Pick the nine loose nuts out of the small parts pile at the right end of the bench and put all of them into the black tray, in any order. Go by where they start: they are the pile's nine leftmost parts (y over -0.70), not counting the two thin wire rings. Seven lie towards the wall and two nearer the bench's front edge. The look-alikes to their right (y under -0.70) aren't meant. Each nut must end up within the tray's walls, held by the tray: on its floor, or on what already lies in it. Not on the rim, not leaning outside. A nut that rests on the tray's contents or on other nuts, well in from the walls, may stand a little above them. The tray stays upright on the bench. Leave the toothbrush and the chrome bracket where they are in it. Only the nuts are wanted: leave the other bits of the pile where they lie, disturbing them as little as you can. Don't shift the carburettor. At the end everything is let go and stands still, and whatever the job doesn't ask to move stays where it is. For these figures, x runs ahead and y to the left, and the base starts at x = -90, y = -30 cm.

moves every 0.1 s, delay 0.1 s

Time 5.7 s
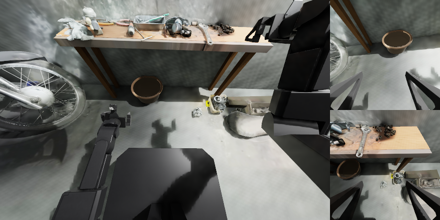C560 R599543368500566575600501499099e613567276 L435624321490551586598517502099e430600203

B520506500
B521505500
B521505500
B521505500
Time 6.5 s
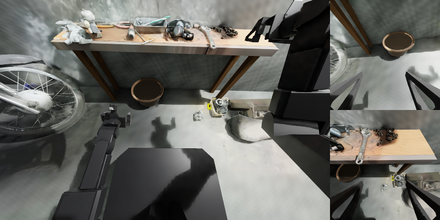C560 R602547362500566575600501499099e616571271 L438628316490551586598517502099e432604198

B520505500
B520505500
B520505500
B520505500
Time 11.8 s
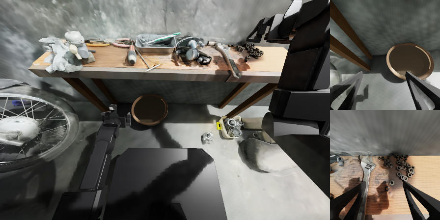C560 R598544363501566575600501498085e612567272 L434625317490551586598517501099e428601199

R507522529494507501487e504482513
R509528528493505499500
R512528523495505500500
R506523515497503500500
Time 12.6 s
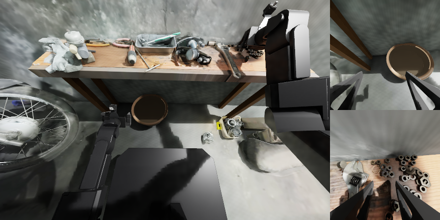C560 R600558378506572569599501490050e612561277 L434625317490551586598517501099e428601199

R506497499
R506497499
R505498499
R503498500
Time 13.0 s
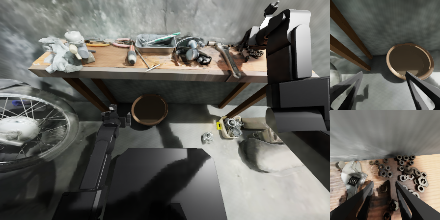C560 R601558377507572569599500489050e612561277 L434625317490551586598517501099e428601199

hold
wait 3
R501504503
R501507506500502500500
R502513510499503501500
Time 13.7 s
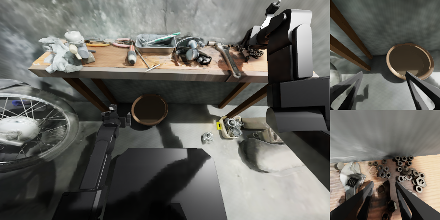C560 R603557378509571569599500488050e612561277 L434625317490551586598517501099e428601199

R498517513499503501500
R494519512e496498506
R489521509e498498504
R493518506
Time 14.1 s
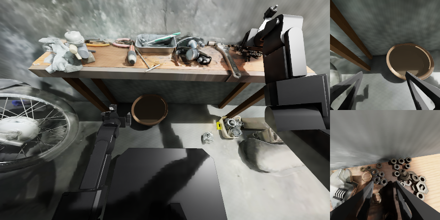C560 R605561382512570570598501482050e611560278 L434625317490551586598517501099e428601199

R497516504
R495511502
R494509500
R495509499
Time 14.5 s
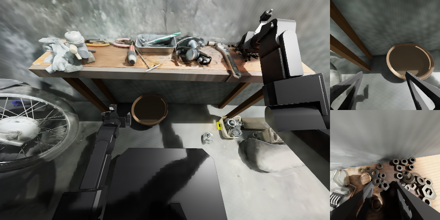C560 R605564383512570570598500482051e611560279 L434625317490551586598517501099e428601199

R494509500
R494509500
R494509500
R495509500
R496508500
R496507499
R497507499
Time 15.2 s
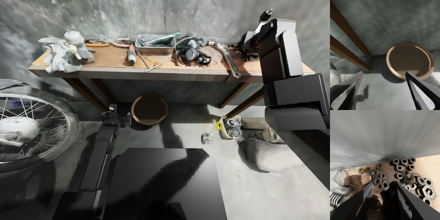C560 R605564384512570570598500483051e611560279 L434625317490551586598517501099e428601199

R496507499
R497507499
R497507499498500500474
R497507499498500500474
R496506499499499500484
R495506499
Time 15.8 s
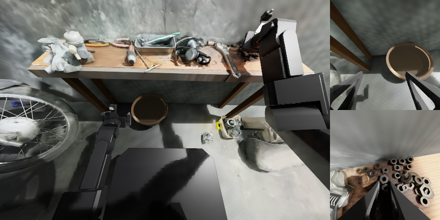C560 R607560384512571570598501482024e614556279 L436621316489551586598517502099e431597198

R495506499
R495506499
R495501499
R495496499
R495484498
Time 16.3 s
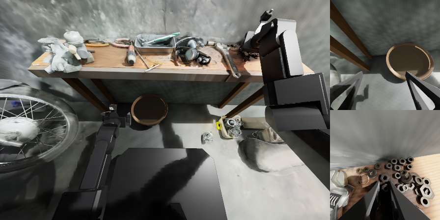C560 R607560384512571570599501483024e614556280 L436621316489551586598517502099e431597198

R496473498
R497465496
R498457494504499500500
R499462495505499499500e512482500
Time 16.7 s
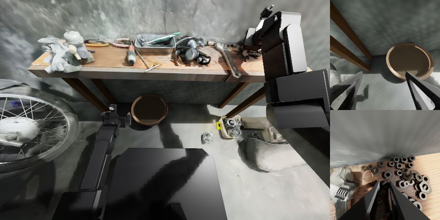C560 R604557382510575566599501485024e614554281 L436621316489551586598517502099e431597198

R504469496505501499500e514482498
R506478497503501497500
R502483499504500499500
R501485500504499499500
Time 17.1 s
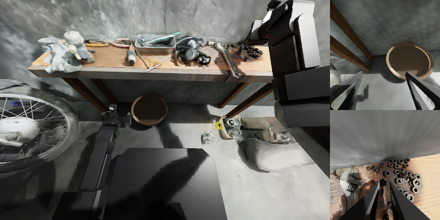C560 R603555380511574566599501483024e614553280 L434625317490551586598517501099e428601199

R501486500503500499500
R502487499503500499500
R502486500503500499500
R503487500
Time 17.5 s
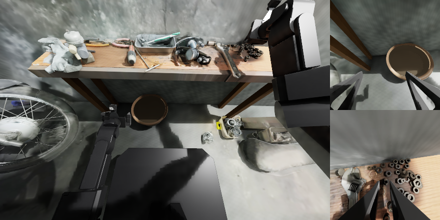C560 R602554380510573567599501484024e614553280 L434625317490551586598517501099e428601199

R503491500
R502497499
hold
hold
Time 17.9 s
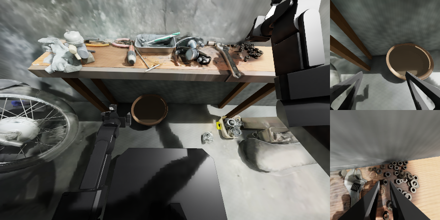C560 R603551380511572568599500484024e615552280 L434625317490551586598517501099e428601199

hold
hold
R501500494498501500514
R501500488496502501514
R501507486494503501508
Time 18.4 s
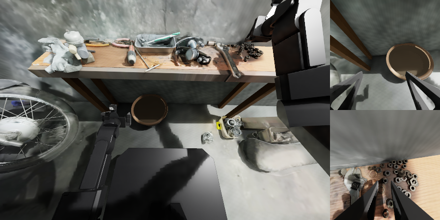C560 R603551379511574567599501483032e615552280 L434625317490551586598517501099e428601199

R501516487492504501500e508493496
R500520495494502501500e508491497
R501517502496500499500
R499508504
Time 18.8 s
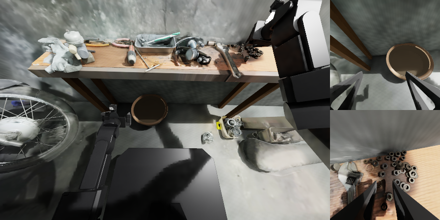C560 R604555375513578561598500479036e618550278 L434625317490551586598517501099e428601199

R499505503
R497503502
R498502502
R497502502
R498502502
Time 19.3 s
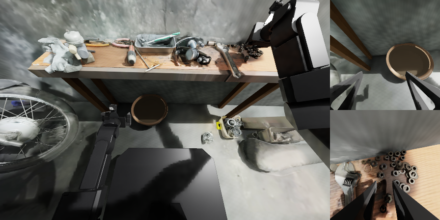C560 R604556375513579560598500478036e618550278 L434625317490551586598517501099e428601199

R497501501
R497501501
R497501501
R497501501
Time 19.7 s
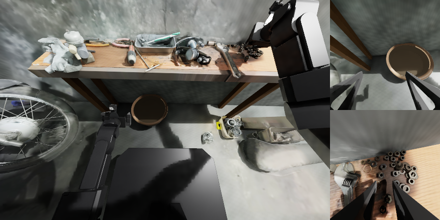C560 R605556376514579560598500478036e618550278 L434625317490551586598517501099e428601199

hold
hold
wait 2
R500505503500499500500
R499510506500498500500
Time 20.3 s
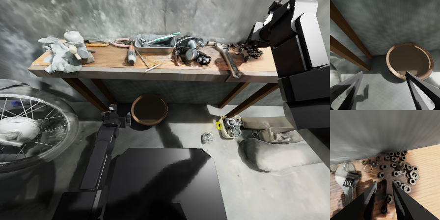C560 R604556376513579560598500478036e618550279 L434625317490551586598517501099e428601199

R500517510499497500500
R499523512499497500500e500497502
R501522509e501496502
R505515505498499498500
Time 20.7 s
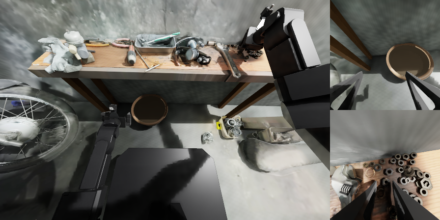C560 R602562381509579561599502483036e617550280 L434625317490551586598517501099e428601199

R507505503
R507504500
R506504498
R505504498
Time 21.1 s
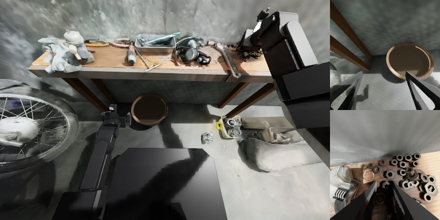C560 R602564382509579561599501484036e616549280 L434625317490551586598517501099e428601199

R505504498
R505504498
R505504498499501499472
R503503499500501500472
R501502499500500500484
R500502499499500500493
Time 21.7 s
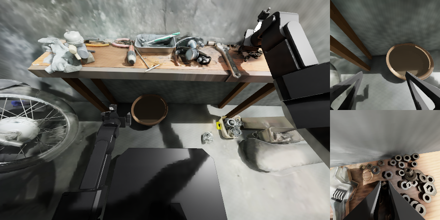C560 R603564382510578561599501483016e617549280 L434625317490551586598517501099e428601199

R500502499499500500493
R500502499500500500493
R500498499
R500494499
R500483497
R500472497
R500466496e510478500
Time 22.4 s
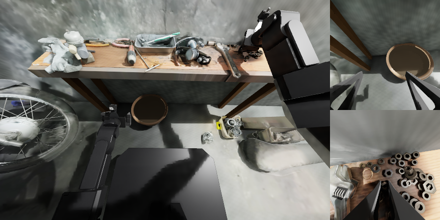C560 R603564381509580559599501483016e617549281 L434625317490551586598517501099e428601199

R499459496504500499490e512475499
R501466495504499497490
R498475498504499498490
R498485499
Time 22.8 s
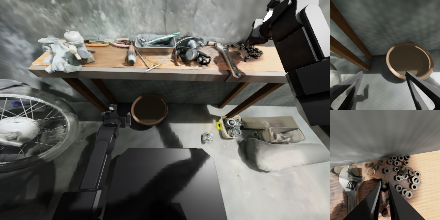C560 R603555379509580559599501483016e620542280 L434625317490551586598517501099e428601199

R499486500503499499490e504491499
R500486501503499499490e504491499
R501486501503500499490
R500486501503500499490
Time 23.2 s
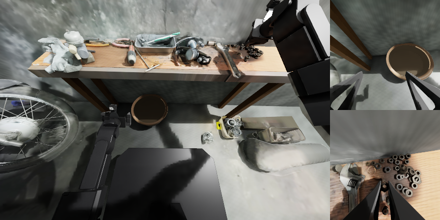C560 R603555378509581558599501483016e620541280 L434625317490551586598517501099e428601199

R499487501503499499490
R500489501
R502494500
R502498500
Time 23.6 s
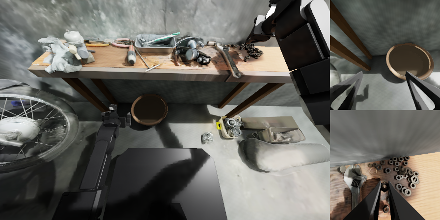C560 R602552378509579560599501484016e621540280 L434625317490551586598517501099e428601199

hold
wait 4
R494498500
R489496500
R472492500501497500490
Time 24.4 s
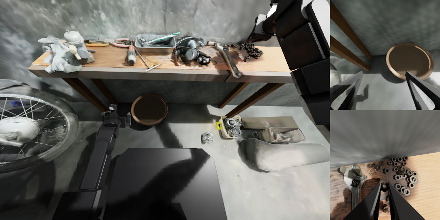C560 R603551378510579561599500484016e621540280 L434625317490551586598517501099e428601199

R458491501502495500490e492492512
R437488502502493500490e485490520
R427486501501491500490
R421487501501491500490
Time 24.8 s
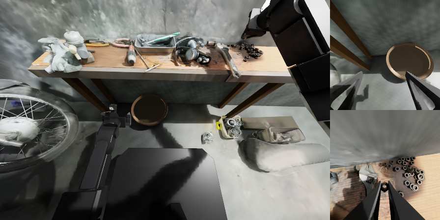C560 R590546378509578562599500485016e618536285 L434625317490551586598517501099e428601199

R422492500499492500490
R422496500498492500490e466483531
R424498501497493500490e464479531
R426499499496493499490
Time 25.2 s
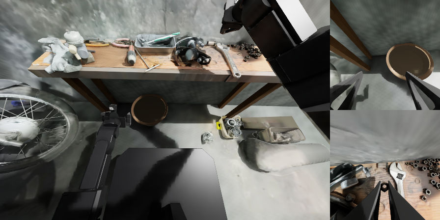C560 R566543378504578562600501492016e608534294 L434625317490551586598517501099e428601199

R425502500495494500490
R426506501494495500490
R430505502494496500490e449478524
R431503501495496499490e448475521
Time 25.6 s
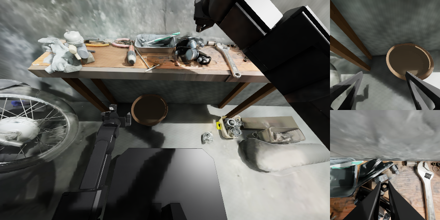C560 R534542378499582557600501501016e589527306 L434625317490551586598517501099e428601199

R433501501495497498490
R430504501494497499490
R430506500494496500490
R440513501494497500490e446487506
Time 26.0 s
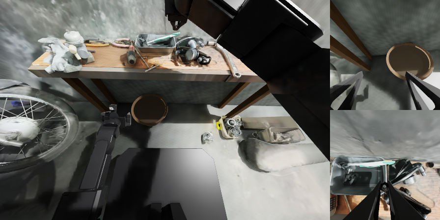C560 R508542379497585553600500506016e569520313 L434625317490551586598517501099e428601199

R451520503495498500490e453489503
R473532507498501498490
R484544506497501499490
R492550503496501499490
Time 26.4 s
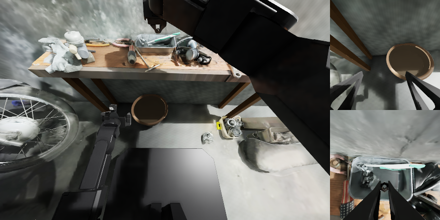C560 R492546381495585552600501509016e554517314 L434625317490551586598517501099e428601199

R494551500494501500490
R494535498496500500490e493509499
R494525497497500500490e494501500
R498513498
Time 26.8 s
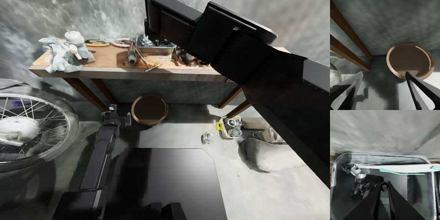C560 R491560382494587549600502508016e552523314 L434625317490551586598517501099e428601199

R498504500
R498503499499500500514
R498503499499500501511
R498503499499500501509
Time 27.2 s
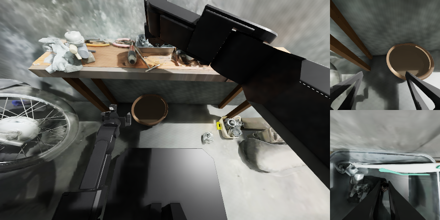C560 R491562382496587549600500509021e551523314 L434625317490551586598517501099e428601199

R496503498
R498503498
R498503499
R498503499
R498503499
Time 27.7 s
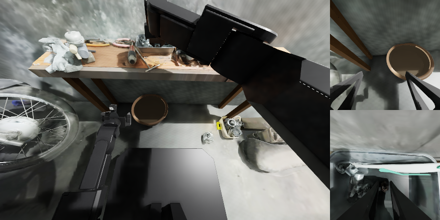C560 R491562382496587549600500509026e551523314 L434625317490551586598517501099e428601199

R497502498
R498501499
hold
hold
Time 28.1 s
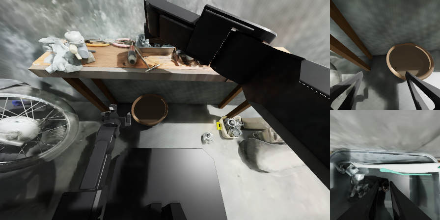C560 R490562382496587548600500509026e551523314 L434625317490551586598517501099e428601199

hold
R500495499
R500489499
R500471499
R501453500
R518443497507501500511e523459500
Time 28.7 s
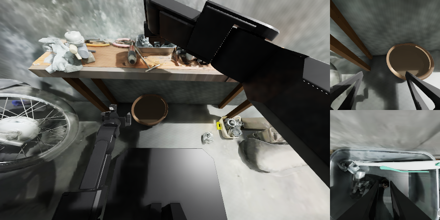C560 R490561381496589545600501508026e551522314 L434625317490551586598517501099e428601199

R536448490509501500511e543462498
R561469488512501497507
R571487486513503499500
R569499480513501499500
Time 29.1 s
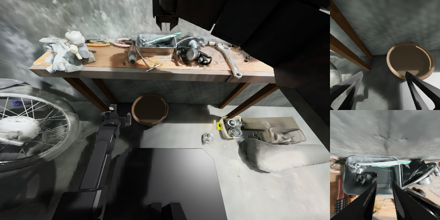C560 R501542378496584554600501505035e563509313 L434625317490551586598517501099e428601199

R563506475511500499500
R563507475511500499500e566512476
R565504476511501499500
R567504475510502499500
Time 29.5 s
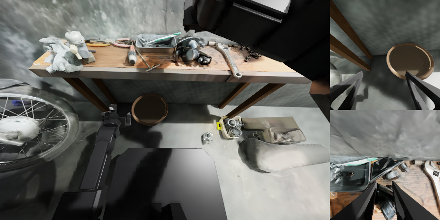C560 R531541371500571570600500500036e593514305 L434625317490551586598517501099e428601199

R567505476511502500500
R566506475509503500500
R568504475508504500500
R566503475505505500500e548518449
